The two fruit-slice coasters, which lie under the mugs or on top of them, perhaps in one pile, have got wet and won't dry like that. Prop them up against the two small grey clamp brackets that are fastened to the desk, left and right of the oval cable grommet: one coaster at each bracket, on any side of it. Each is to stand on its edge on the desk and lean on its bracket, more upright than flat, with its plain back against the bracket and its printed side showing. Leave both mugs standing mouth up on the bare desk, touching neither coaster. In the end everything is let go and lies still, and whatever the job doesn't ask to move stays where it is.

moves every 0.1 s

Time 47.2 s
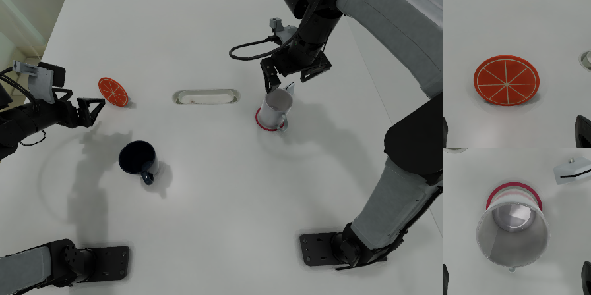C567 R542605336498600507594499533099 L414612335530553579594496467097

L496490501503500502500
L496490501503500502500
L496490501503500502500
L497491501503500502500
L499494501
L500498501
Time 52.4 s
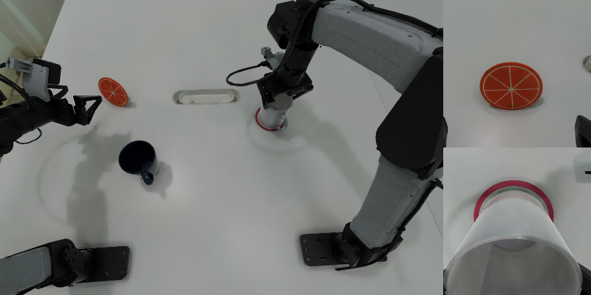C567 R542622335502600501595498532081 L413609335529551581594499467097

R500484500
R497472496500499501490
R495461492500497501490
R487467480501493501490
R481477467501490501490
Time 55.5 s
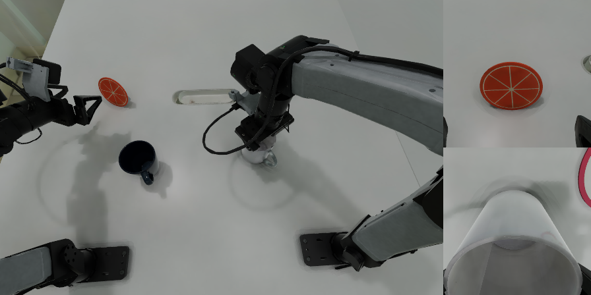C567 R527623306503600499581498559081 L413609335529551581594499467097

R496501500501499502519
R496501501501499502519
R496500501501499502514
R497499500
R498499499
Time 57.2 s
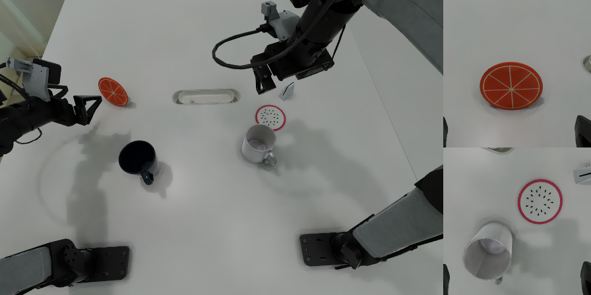C567 R533588327492598520593500536097 L413609335529551581594499467097

R521527539495522501500
R516560527490517498500
R510571524490513498500
R507573522492511498500
R505569525495510499500
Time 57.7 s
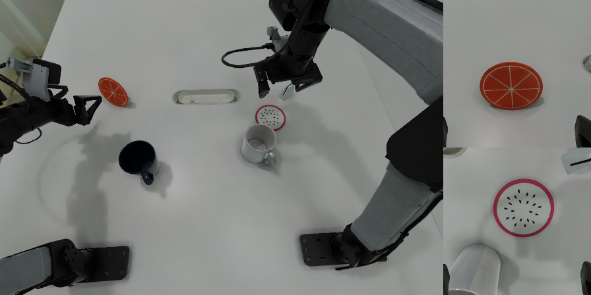C567 R539612335500600506598499518097 L413609335529551581594499467097

R505560525497509500500
R505551522497508500500
R504537518499507501500
R503527514499506501500
R502517510500504501500
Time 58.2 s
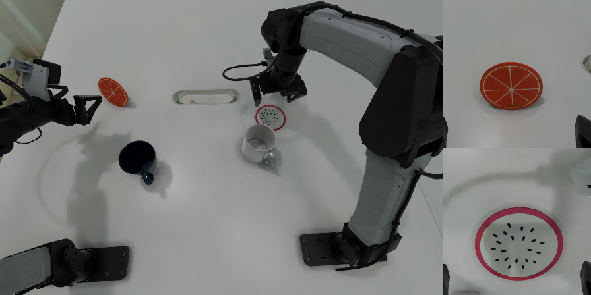C567 R540630341502600501599498510097 L413609335529551581594499467097

R502513508500503501500
R502508506
R502505504
R503503503
R503503502
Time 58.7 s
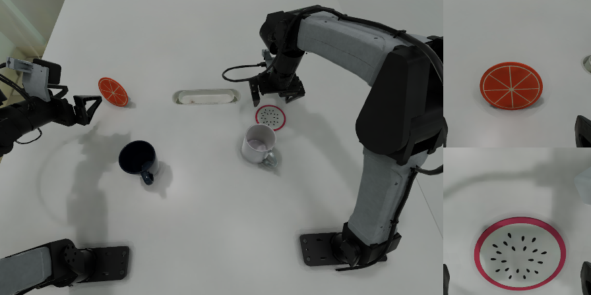C567 R540632342502600502600498510097 L413609335529551581594499467097

R503503502
R503503502
R503503502
R503503502
R503503502
R503503501
R502501501
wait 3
R500503501
R500506501
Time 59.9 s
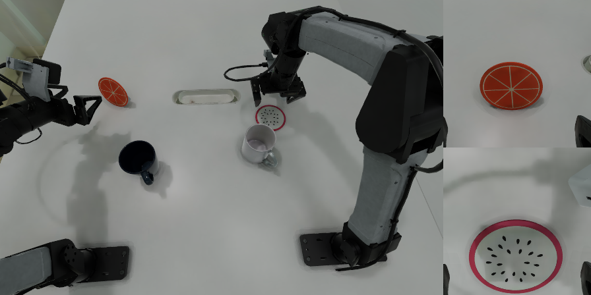C567 R541632343501600502600498508097 L413609335529551581594499467097

R501507501
R501510500
R502511500
R501511500
R501511499
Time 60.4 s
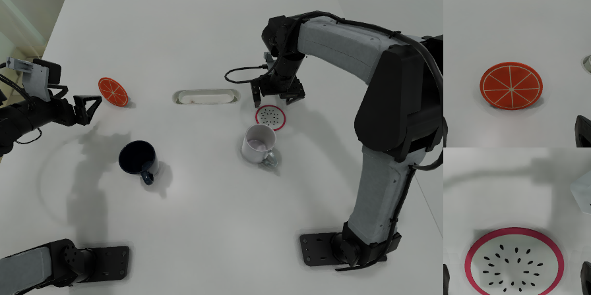C567 R541635343501600502600499507097 L413609335529551581594499467097

R500511499
R500510499
R500511500
R500511499
R500511499
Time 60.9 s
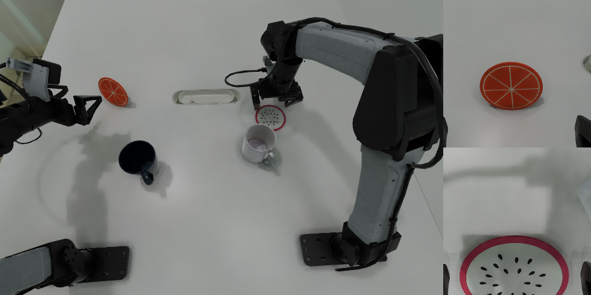C567 R541639343501600502600499507097 L413609335529551581594499467097

R500511499
R500511500
R500511499
R500511499
R500511499
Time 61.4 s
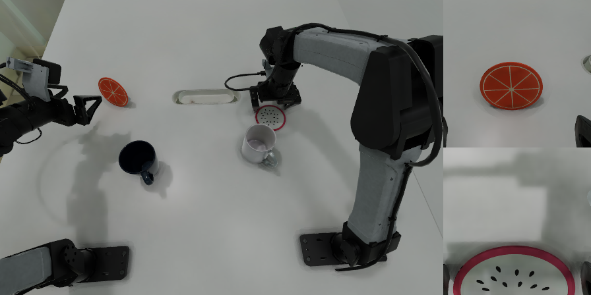C567 R541642343501600502600499507097 L413609335529551581594499467097

R500512499
R500512499
R500514498
R500500500500500500500
hold
R500499500
R499498501
R499497501
R499498501
R499498499
R500499496
R500499491
R500500488
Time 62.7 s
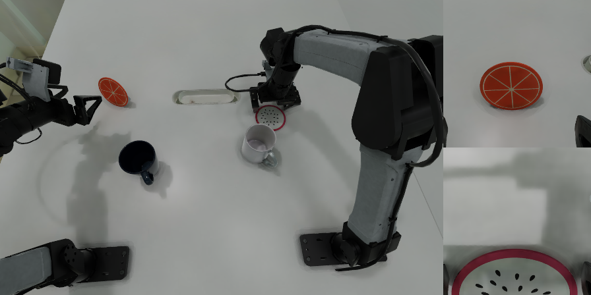C567 R541642343501600503600499507097 L413609335529551581594499467097

R501499486
R501500486
R501501484
R501501484
R501501483497499499500
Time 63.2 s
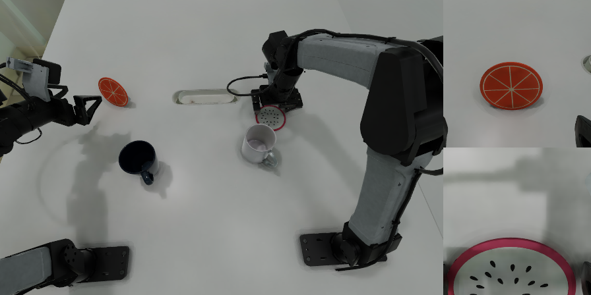C567 R542642341500600505600499506097 L413609335529551581594499467097

R500502483497499499500
R500502483496499499500
R500502484496499499500
R499502485495499499500
R499501485495499499500
R499501485495499499500
R499501485495499499500
R500500500500500500500
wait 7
R500500500500500500495
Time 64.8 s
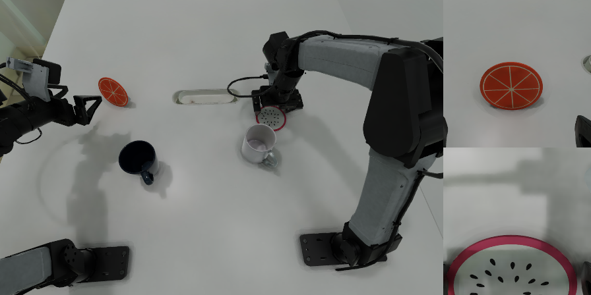C567 R542642341500600506600499506097 L413609335529551581594499467097

R500500500500500500495
R500500500500500500490
R500500500500500500490
R500500500500500500490
R500500500500500500495
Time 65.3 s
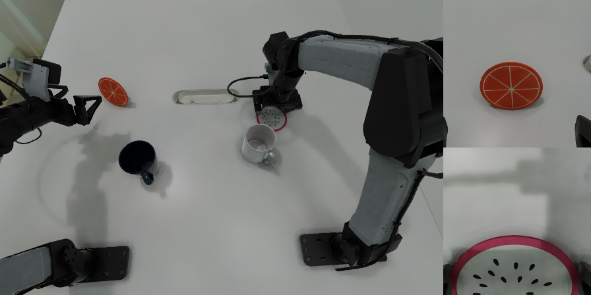C567 R542642341500600506600499506092 L413609335529551581594499467097

R500500500500500500495
R500492500500500500495
R500483500500500500505
R500468501
R500453503
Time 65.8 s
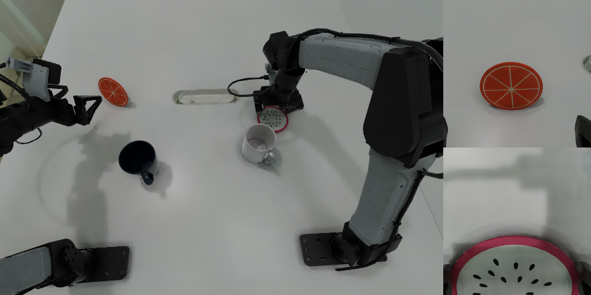C567 R543640339501600502600499506092 L413609335529551581594499467097

R504446507509497503500
R509445507516494506500
R518452505524489510500
R523461511531485512500
R524469518536482514500
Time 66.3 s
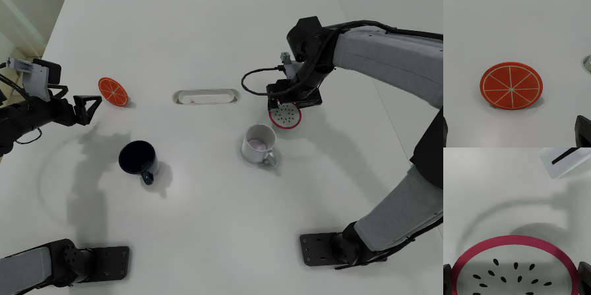C567 R550628335493598517599505513092 L413609335529551581594499467097

R520472526540480515500
R516469532543478515500
R514465534546478515500
R513460534548477515500
R513458533549477515500
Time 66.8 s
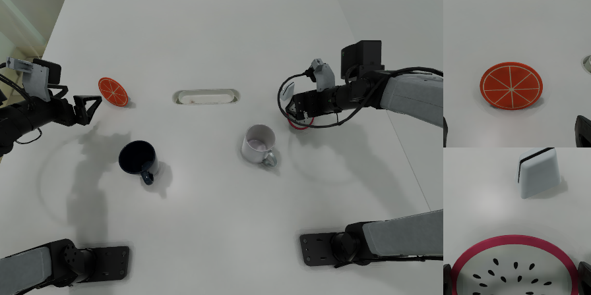C567 R561627336470583547593515533092 L413609335529551581594499467097

R513454531549476514500
R514452529550476514500
R507453532550477513500
R500457534550478513500
R487468535541483510500
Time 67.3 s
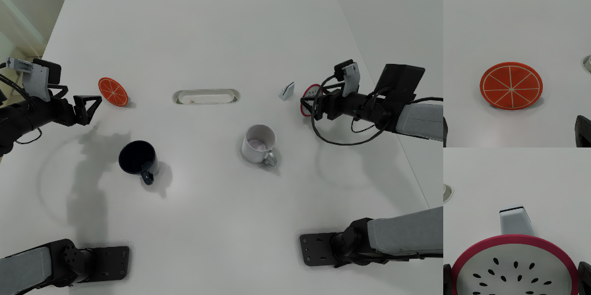C567 R569623344447549569583513554092 L413609335529551581594499467097

R478475533533487507500
R479472529527492505500
R480471526523494503500
R487473520518497502500
R491475516515498502500
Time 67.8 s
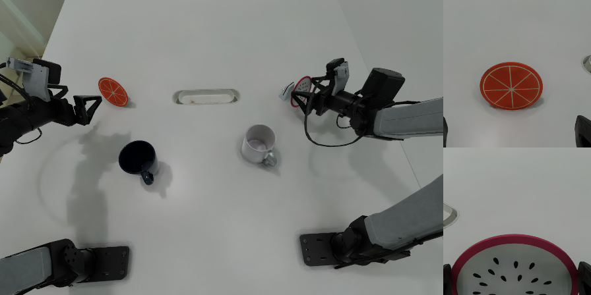C567 R563623351440533573578508561092 L413609335529551581594499467097

R494477513513498501500
R496479510511498500500
R496481508510498500500
R496482508509498500500
R496482507509498499500
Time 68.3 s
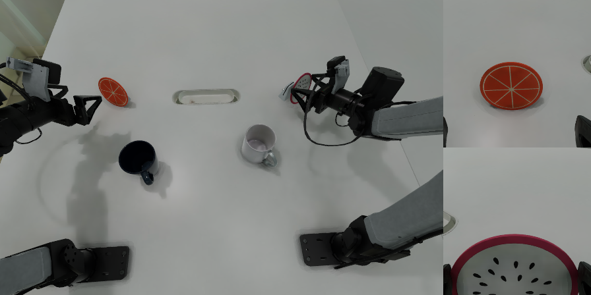C567 R563621353440529574579506561092 L413609335529551581594499467097

R496484507508498499500
R496484506508498499500
R496484506508498499500
R496484506508498499500
R496484506508498499500
R496484506508498499500
R497485506507498499500
R499487505506498500500
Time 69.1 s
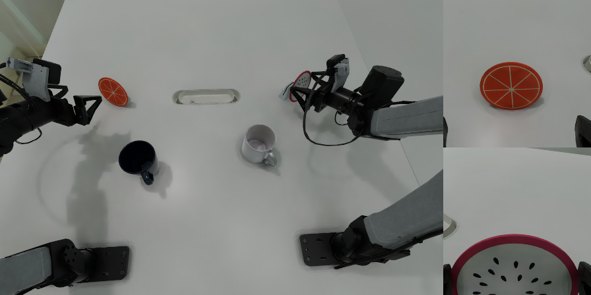C567 R562620353439527574578504563092 L413609335529551581594499467097

R500490504504499500500
R500492503503499500500
R501494503
R501494503
R501495503
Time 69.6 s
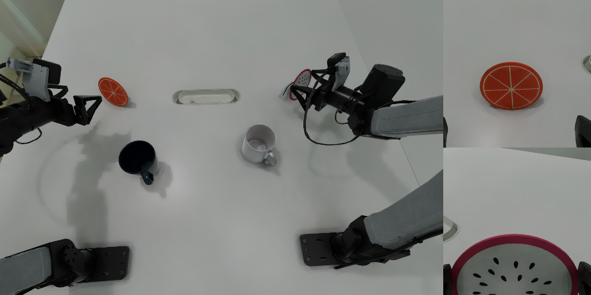C567 R562618354438526574577503563092 L413609335529551581594499467097

R501495503
R501495503
R501495503
R501495503
R501495503
R501496502
R501498501
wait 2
R500501502502501500500
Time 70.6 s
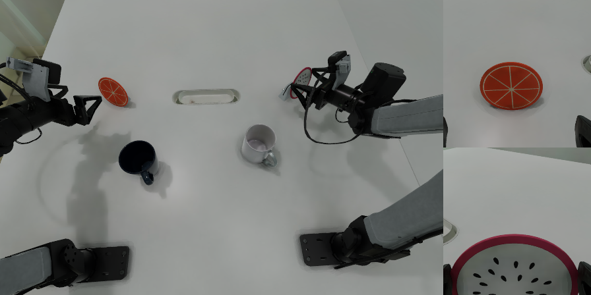C567 R562617354438525574577502564092 L413609335529551581594499467097

R498504503503501501500
R498506503502501502500
R497510502502501502500
R497510502502501502500
R497509501
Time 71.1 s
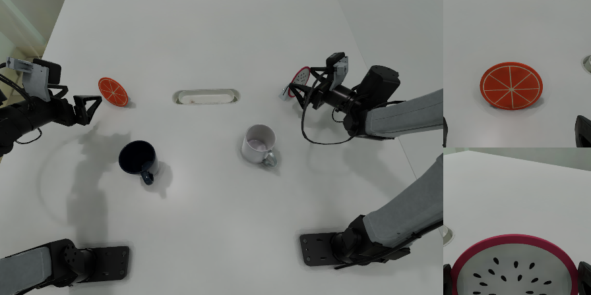C567 R561619356438520575577500564092 L413609335529551581594499467097

R498510500
R499511499
R499511498
R499514498
R499515497
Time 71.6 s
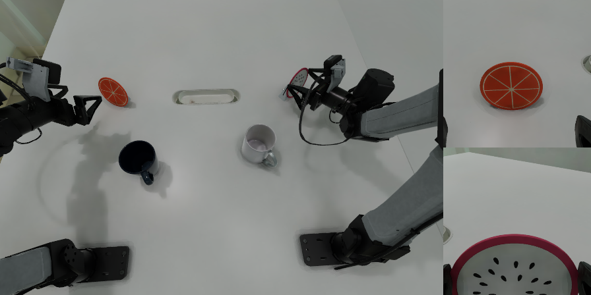C567 R560621357437519576577499564092 L413609335529551581594499467097

R500514497
R500514497
R500513497
R500514496
R500515496
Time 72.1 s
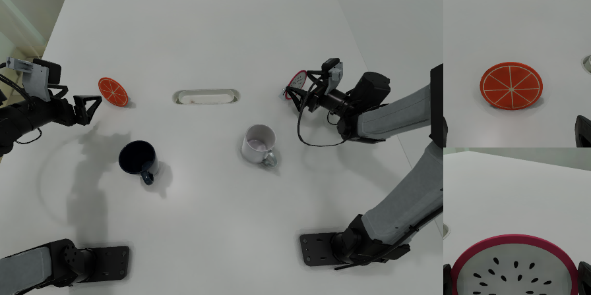C567 R560623357437518576577499564092 L413609335529551581594499467097

R500516496
R500516496
R500514496
R500511496
R500508496
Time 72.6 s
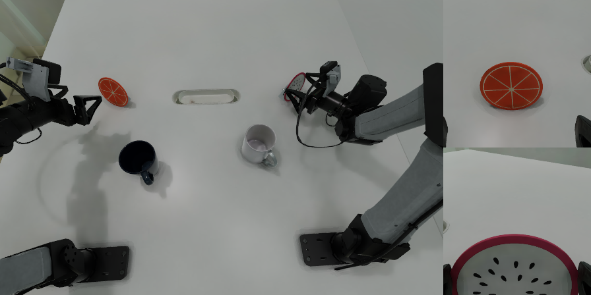C567 R560626357437518576577499564092 L413609335529551581594499467097

R500508496
R500508496
R500508496
R500508496
R500508497
R500508497
R500508497
R500508497
R500508497
R500508497
R500507497
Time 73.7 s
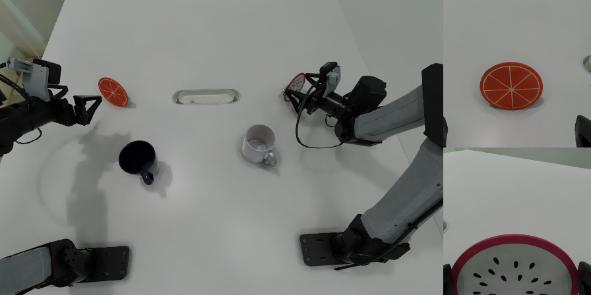C567 R560626357438518576577499564092 L413609335529551581594499467097

R500507497497501501500
R500507497497501501500
R500507497497500501500
R500507498497500501500
R500507498497500501500
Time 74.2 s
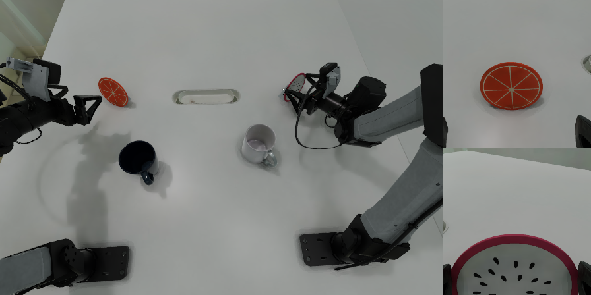C567 R560626357438517577578498563092 L413609335529551581594499467097

R500507498496500501500
R500500500500500500500
hold
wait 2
R500500500500500500514
R500500500500500500507
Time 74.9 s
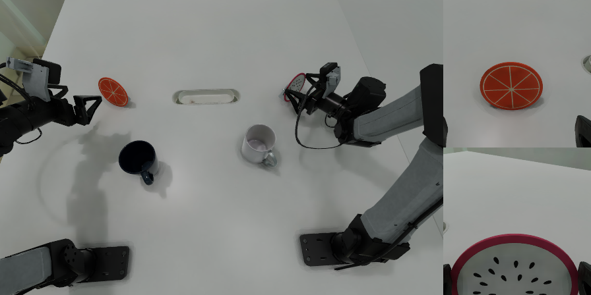C567 R560626357438517577578499563095 L413609335529551581594499467097

R500500500500500500505
hold
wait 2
R503499497
R506498494
R512493486496500498500
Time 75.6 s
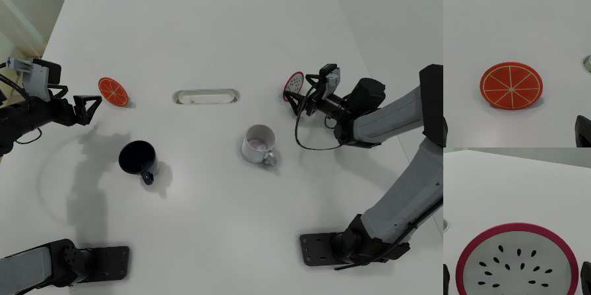C567 R560627355438518576578500563097 L413609335529551581594499467097

R518485481494500496500
R523472476489499491500
R526463473485499488500
R521467472482498487500
R517475473481497488500
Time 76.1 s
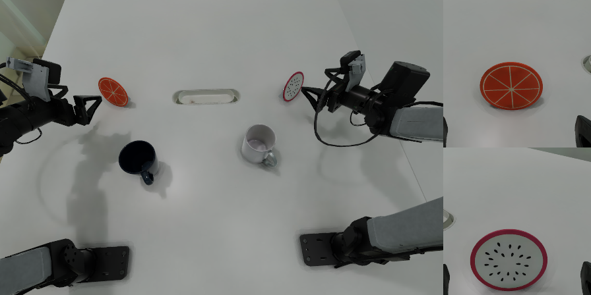C567 R568613349442532575578497562097 L413609335529551581594499467097

R511490475481498491500
R510498475482499493500
R508500480486499495500
R508494486491500496500
R506491491496500497500
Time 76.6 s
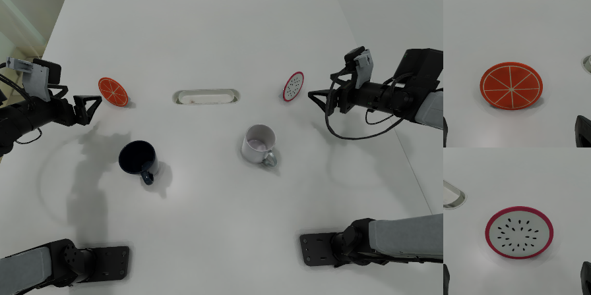C567 R570613343443549566577503564097 L413609335529551581594499467097

R505489494
R505487497
R506486499502500498500
R506485500503500498500
R505485501503500498500
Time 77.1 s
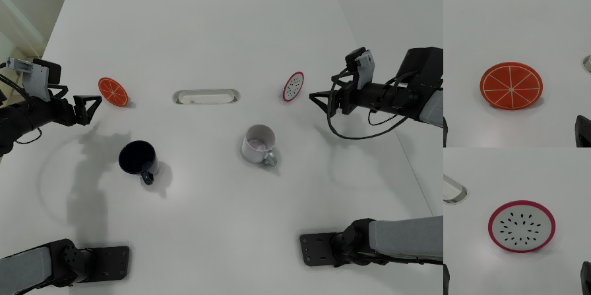C567 R571612342444551565577504564097 L413609335529551581594499467097

R503489501503500498500
R503490501
R503490501
R502489501
R502489501
R502489501
R502490501
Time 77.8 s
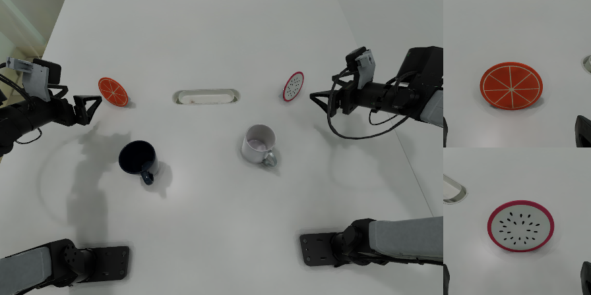C567 R571612342444552565577503563097 L413609335529551581594499467097

R502490501
R502491501
R502492501
R502493501
R502493501
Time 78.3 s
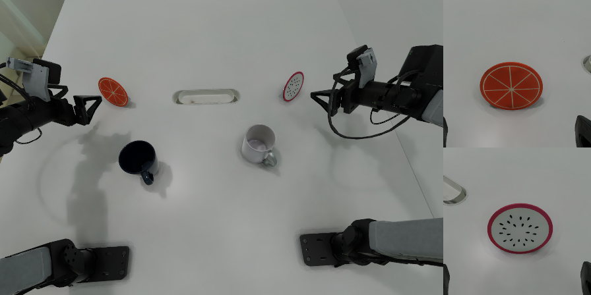C567 R571611342445551566577502564097 L413609335529551581594499467097

R502495501
R502495501
R502495501
R502495501
R502495501
R501496501
R500497500
hold
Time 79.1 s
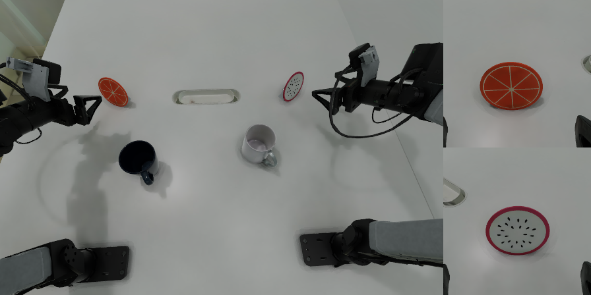C567 R572610342445551566577501563097 L413609335529551581594499467097

hold
hold
hold
hold
hold
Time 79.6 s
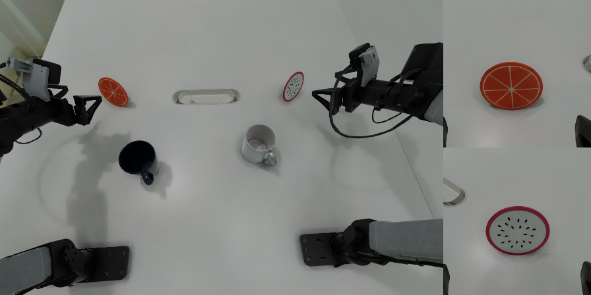C567 R572610342445551566577501563097 L413609335529551581594499467097

hold
hold
hold
hold
hold
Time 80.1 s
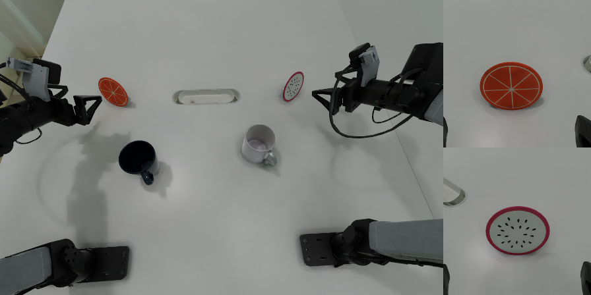C567 R572610342445551566577501563097 L413609335529551581594499467097

hold
hold
hold
hold
hold
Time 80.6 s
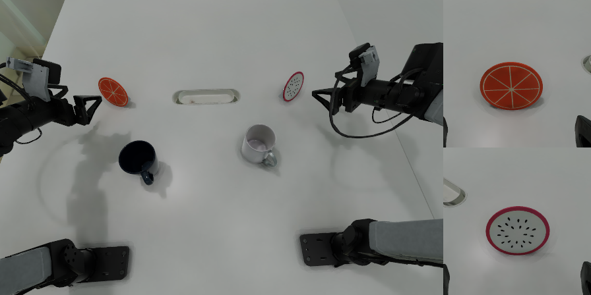C567 R572610342445551566577501563097 L413609335529551581594499467097

done
